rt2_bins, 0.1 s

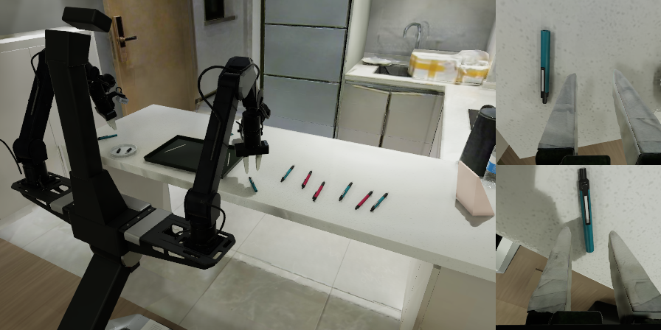R 376 -275 62, 10 1 -100, 60 -80 5, 27. L 412 427 82, 27 1 -96, -33 -94 -10, 27. Camera -577 -764 662, 78 41 -48, 47 -88 0

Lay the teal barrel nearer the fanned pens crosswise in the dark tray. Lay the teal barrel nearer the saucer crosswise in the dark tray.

0 129 129 127 128 130 130 187 131 131 125 128 131 128 187
